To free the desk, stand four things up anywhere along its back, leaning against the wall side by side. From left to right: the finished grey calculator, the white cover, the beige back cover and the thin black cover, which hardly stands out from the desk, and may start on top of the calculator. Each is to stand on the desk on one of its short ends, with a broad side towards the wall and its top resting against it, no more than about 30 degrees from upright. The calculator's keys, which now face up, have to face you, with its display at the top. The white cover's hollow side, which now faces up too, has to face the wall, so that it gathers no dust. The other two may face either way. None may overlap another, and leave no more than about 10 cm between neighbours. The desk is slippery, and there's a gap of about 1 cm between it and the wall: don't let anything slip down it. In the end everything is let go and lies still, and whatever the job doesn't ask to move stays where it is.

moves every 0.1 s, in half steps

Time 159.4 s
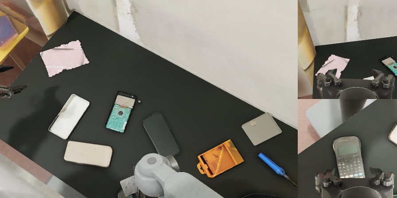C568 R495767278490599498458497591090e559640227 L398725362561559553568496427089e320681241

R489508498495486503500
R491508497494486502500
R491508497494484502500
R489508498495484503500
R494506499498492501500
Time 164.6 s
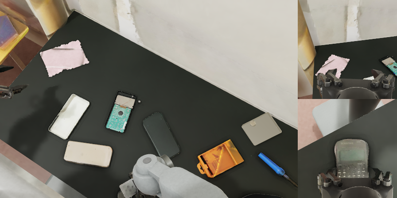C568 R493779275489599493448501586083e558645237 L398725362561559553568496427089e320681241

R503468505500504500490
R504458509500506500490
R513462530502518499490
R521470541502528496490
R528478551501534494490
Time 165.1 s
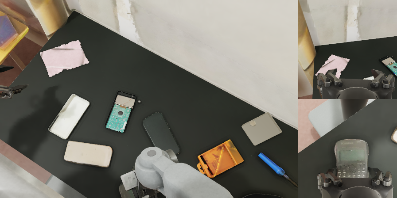C568 R495771279489599493462502592083e559642233 L398725362561559553568496427089e320681241

R530482555499536496490
R532484558502538496490
R531486559502538496490
R528486556502538496490
R528486556502536496490
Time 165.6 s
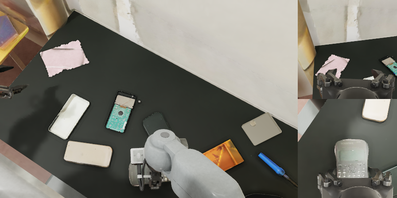C568 R503768292491600497496503600083e558643234 L398725362561559553568496427089e320681241

R526484555501536497490
R528486558501538497490
R528486558502538496490
R527486557502536496490
R524484556502536499490
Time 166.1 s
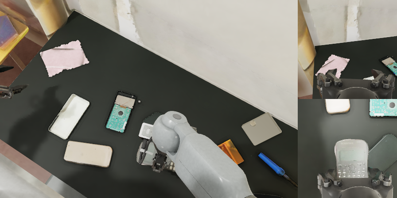C568 R509764304492600499531503595083e558642238 L398725362561559553568496427089e320681241

R525484558503536498490e490400584
R540482558503536493490
R545478559502534492490
R541480559501534494490e475434563
R538482556501534494490
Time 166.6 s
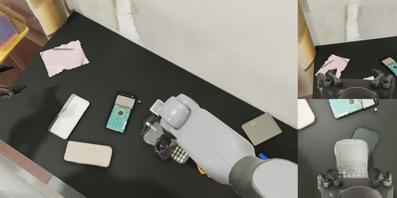C568 R516761317493600503562502579083e554624255 L398725362561559553568496427089e320681241

R537482557504534495490
R533484555504536495490
R526482555508534494490e477464540
R520480557512530492490e480470531
R508478555518526490490
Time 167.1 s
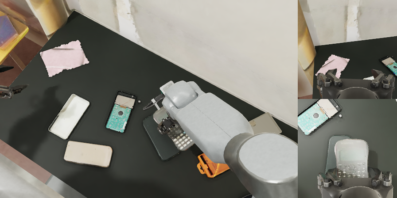C568 R522756331500599511583494555083e550617263 L398725362561559553568496427089e320681241

R500478556523526487490
R487480548525526490490e493494512
R485484545526524492490e485486525
R493484546525522490490
R490486548526522492490
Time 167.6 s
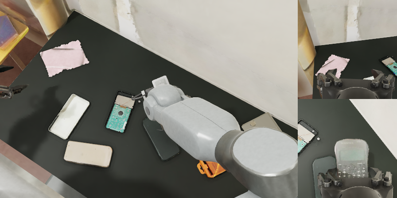C568 R522751344515593533592475529083e548617266 L398725362561559553568496427089e320681241

R485490549527522494490e489512530
R483492546527522496490e487516533
R486494546527520496490
R487496548528522498490
R486498546529522500490
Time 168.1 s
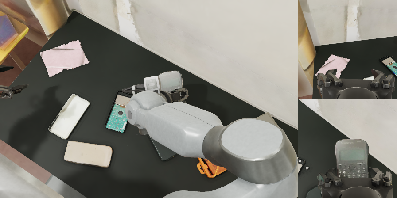C568 R521748357528581551594467501083e546624272 L398725362561559553568496427089e320681241

R485500549530520498490
R487502548530518498490
R485506549530518501490
R487506548530518501490
R488508550533516502490
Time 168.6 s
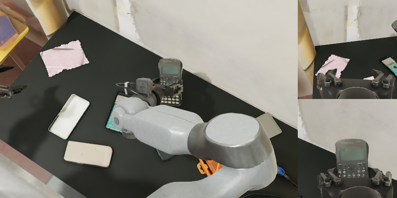C568 R520748370539563567592470474083e542638279 L398725362561559553568496427089e320681241

R485510549533514502490
R487512548533516502490
R485512549534514503490
R483516550534512503490
R488518547534512503490e466590507
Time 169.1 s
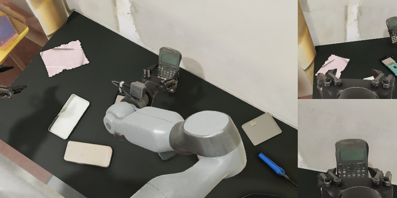C568 R518749383548541578588484455083e535655286 L398725362561559553568496427089e320681241

R487518548535510505490e468600495
R493522539532512507490
R494522531528510505490
R491514523519504504490e476568483
R495514518509502503490e490562471
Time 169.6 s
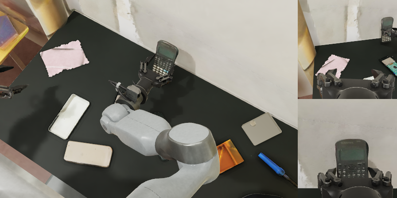C568 R516752392551523583585499448083e527674284 L398725362561559553568496427089e320681241

R510518510505504504490
R514514510506504501490
R508508512506502501490e490538478
R498506511e492542471
R508512504
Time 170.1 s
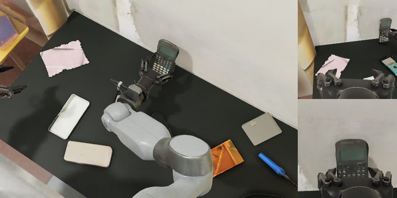C568 R517754395551521583585502447083e525683279 L398725362561559553568496427089e320681241

R512512504
R510508508e491530480
R502504506e492534474
R506506498
R508504497
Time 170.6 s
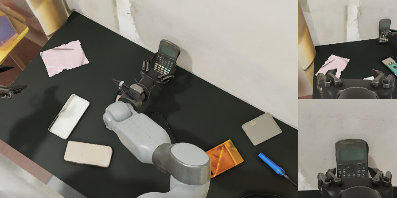C568 R518756395552521583585502447083e524687275 L398725362561559553568496427089e320681241

R504500499
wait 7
R502500503
R506502508
R506506513
R503506512502500499490e485524489
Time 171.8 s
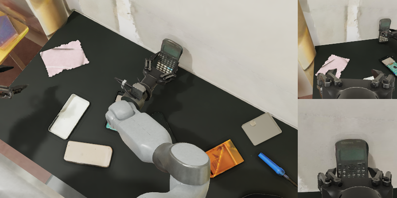C568 R521756397552520583584501446083e524688275 L398725362561559553568496427089e320681241

R499506513e484528484
R503512508
R500506507
R498502508
R498504511e487516492
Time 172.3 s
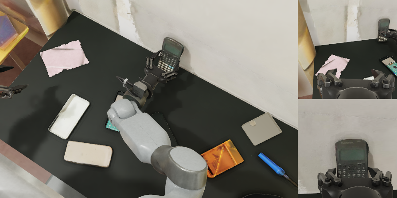C568 R522757399552520583584501446083e522691273 L398725362561559553568496427089e320681241

R498504508e488520489
R496506501
R493504500
R494500502
R495498503
R495498503
R494498502
R494498502
R495498503
R497498502
R497498502
R497498502
R497498502
R497498502
R497500502
R496500501
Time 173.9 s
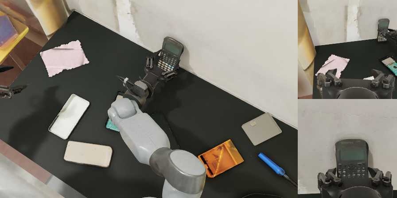C568 R522758400552520583584502446083e521693272 L398725362561559553568496427089e320681241

hold
hold
hold
R498500501500502500514
R498500501500502500507
R498500501500500500506
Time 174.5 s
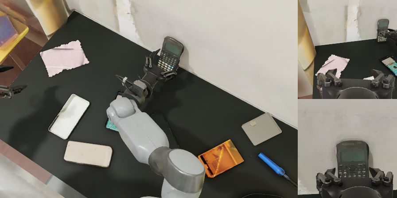C568 R521758400553520583584502446088e520693272 L398725362561559553568496427089e320681241

hold
hold
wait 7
R494500492 L508506497498500501500
R491498484 L514512495497498502500
R481494465 L532524490493496505500
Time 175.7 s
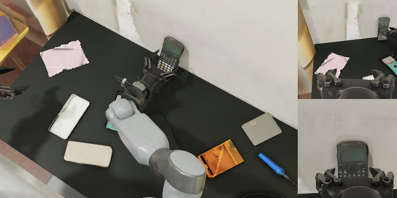C568 R520757398553520583584502446089e522693271 L399728361559561553569495428089e320681243

R473490450 L546536486492494506500e484506530
R484484438e529506451 L554540483492496506500e482506537
R501480431e539504440 L549546476490498507500
R515486441 L539532486493498505500
R521486446 L531530486493498505500e453478569
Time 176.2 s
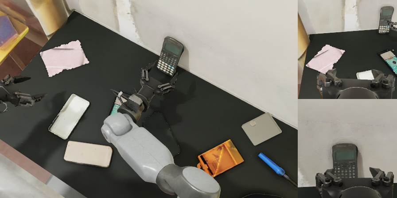C568 R519752384553520583584502446089e529693261 L409737358552568551574495432089e314682253

R526478443 L526532489493498505500e457482575
R535476435 L528536484492498506500
R526484453e527494447 L519524492495498503500
R525482456e523496445 L520522491495500503500e488502550
R526480443 L520530494495496506500e485500566
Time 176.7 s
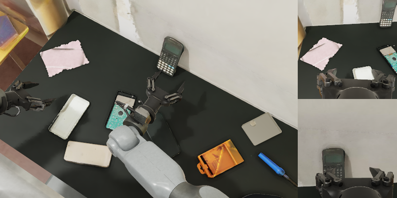C568 R524747372552520583584502446089e537690249 L414745356547573549576494435089e309681267

R534476433 L525532490495498506500
R528484452 L519522492
R526484453 L515522494495498503500e499508544
R528478445e522482436 L515528494493494505500e499508559
R534476433e524476425 L520530494495496506500
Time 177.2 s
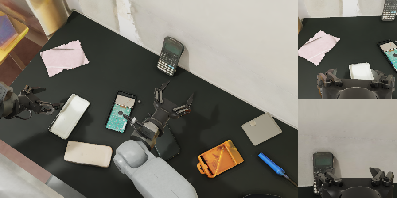C568 R530741358552520583584502446089e543685236 L418752354543577547578495438089e309684280

R527486450 L514520495496498505500
R526484453 L514518495495498503500e506510540
R526476446 L514524495493496505500e507512546
R534474433 L517528496495496506500
R525484451 L513518498
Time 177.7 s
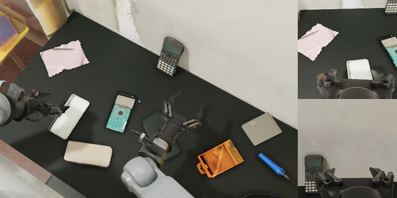C568 R537736346553520583584502446089e548677222 L422757353538581545580496441089e312689288

R526484453 L514516495497498502500e508508533
R526478446e507466437 L511522495493496505500e513512540
R534474433e508456427 L514524495495496506500
R527484450 L511516498498496504500
R524484457 L511516495495496503500e512508535
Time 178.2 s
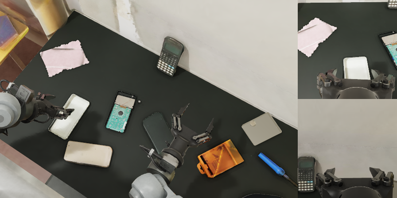C568 R542731334553520583584501446089e550670211 L424761352533584543582496444089e316693292

R519480458 L511518498493496505500e513504547
R523482455 L508516502496498505500
R520488462 L507514500498498504500
R513492477 L506510498e505496535
R505498489 L508512497495496503500e509498545
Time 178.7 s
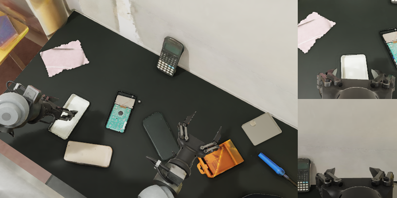C568 R547727326553520583584501446089e551662203 L426765351530586541584496446089e318694300

L506516498496496508500
L511516498496496505500
L509514496495496503500e511500534
L506510501e507492546
Re495506489 L503508505498498504500
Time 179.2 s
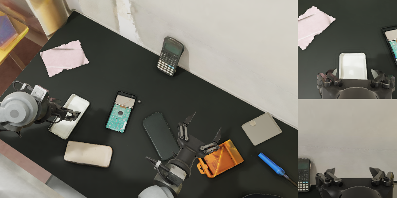C568 R547727326553520583584502446089e551662203 L428769351524589538586498450089e322696308

Re495506489 L503510498496498505500
L506510498498498504500e512496535
L506510498498496504500e508488548
L501504504
L501502502
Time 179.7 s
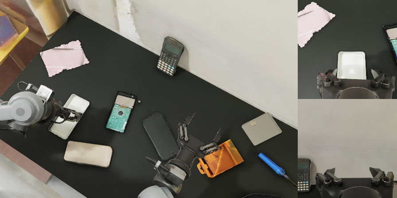C568 R547727326553520583584502446089e550663202 L429771350520591537588500452089e325696314

hold
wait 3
L501504502
L501506504
L501508504e497480534
L501508504e497474541
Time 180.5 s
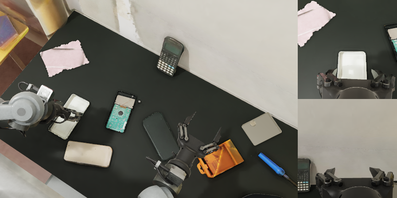C568 R547727326553520583584502446089e550663202 L429772351520591537588500452089e325694317

L499510506
L501512502
L499510503e499486520
L502508503e500484524
L499510506500502500500
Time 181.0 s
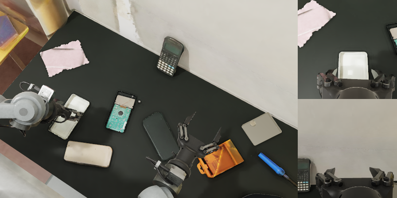C568 R547727326553520583584502446089e550663202 L429774352520591537588500452089e325691322

L499512503
L498508504
L499506503e501490516
L502508503e504490519
L501510504
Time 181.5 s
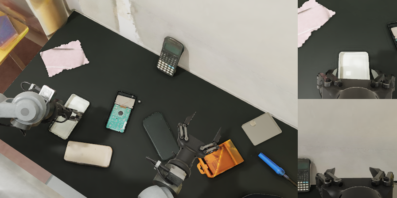C568 R547727326553520583584502446089e550663202 L429777353521591537587500451089e326690324

L501510502
L502510503
L503508501
L503508501e502492513
L503508501e503492515
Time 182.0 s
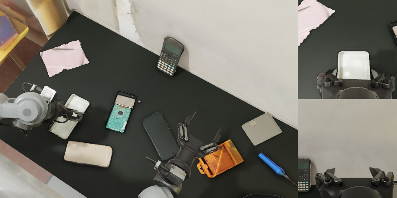C568 R547727326553520583584502446089e550663202 L429779353521591537587500452089e327690326

L499510503
L500508500
L500508500
L504510499
L502510499
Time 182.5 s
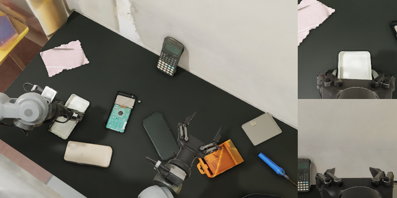C568 R547727326553520583584502446089e550663202 L429781354521590537587500451090e327690326

L500500500
L500500500
hold
hold
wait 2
L500498500
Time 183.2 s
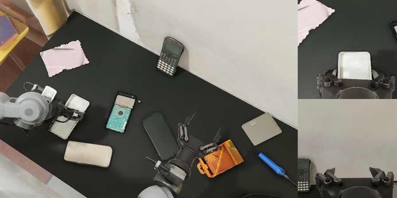C568 R547727326553520583584502446089e550663202 L429781354521591537587500451090e327690326

L500496500
L500496500502500499473
L503496501502500499473
L501500497500500500481
L499500496500500500483
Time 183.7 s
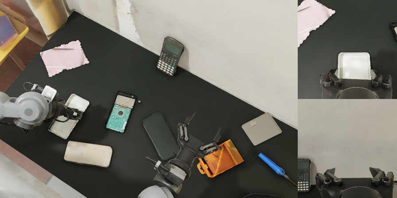C568 R547727326553520583584502446089e550663202 L429780355521590538588500452081e327690326

L499500496500500500483
L499500496500500500483
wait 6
L500492500
L500484500
L504468502499504498490
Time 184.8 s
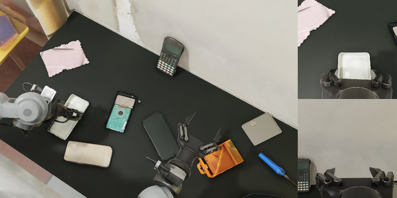C568 R547727326553520583584502446089e550663202 L429778353521591537587500451081e326688327

L505452504499506496490
L519444506499514488490
L530446501497522485490
R498498501 L531450503498528482490
R498498501500498500500 L536450502498530479490e475436527
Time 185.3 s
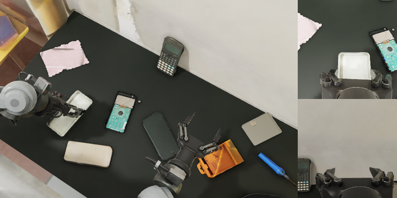C568 R546727326553520583584502446089e550663202 L435767352536588530578489438081e321680330

R486490505496488501500 L532452505501530480490e476436526
R478482507491480501500 L534452503501530477490
R471472508488474501500 L532454500500530478490
R467468508487468499500 L531454503502528479490
R468464510489466498500 L531454506504528478490
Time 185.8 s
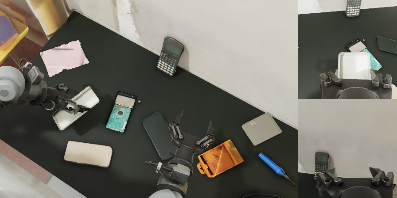C568 R536723329531529591595499468089e551651194 L445754351562577514551474418081e316666334

R474464511489468498500 L531454506503528476490
R472468512489466498500 L530454508505526475490
R470470513491466497500 L530454508507524475490
R472474512493466497500 L531456506507524475490
R470476513493466497500 L532456507506524474490
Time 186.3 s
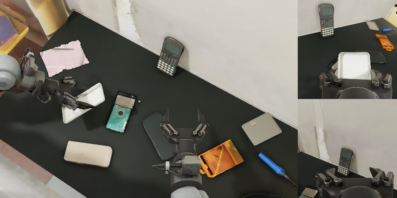C568 R525718332499538592600497502089e549640187 L454742349580560499522469407081e315662335

R476482514493466497500 L530456508506524474490
R471480518496466498500 L532456507508522473490
R472486516496466498500 L533454506507522471490
R466488518496464498500 L535456505507522471490
R466492521499464498500 L536456510510518472490
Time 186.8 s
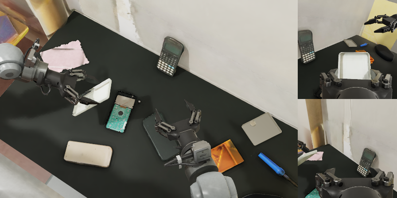C568 R514715334469544585593498535089e549641188 L463730348591537483493473404081e318666336

R464492522500462500500 L533454506508518470490
R463500520498462501500 L532454505510518469490
R464500525501464502500 L533456509510516469490
R461502524501464502500 L532458507509516467490
R458504524502462503500 L530460508509514467490
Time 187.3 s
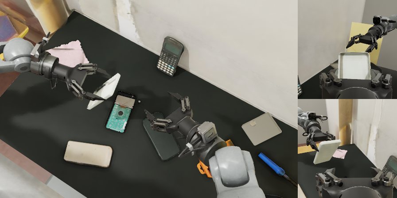C568 R504716337441544568576500565089e553648199 L471718347594511469470486405081e325676338

R458508524502462503500 L527466508510512469490e539554497
R458512524503462505500 L526466506509512467490e544556497
R457512525503464505500 L534484501505508475490
R460514523503468505500 L539500497503504486490
R469510519505478504500 L531500496503504491490
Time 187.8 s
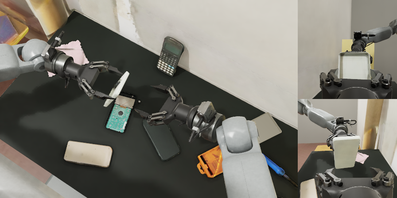C568 R494719340422540547552501585089e555658217 L479713346592492461461499408081e336687338

R480510514504486502500 L524504496
R484508509501488502500 L522508497
R486508507501490502500 L519506496
R488506508501490502500 L515504497
R491506504501492502500 L513504498
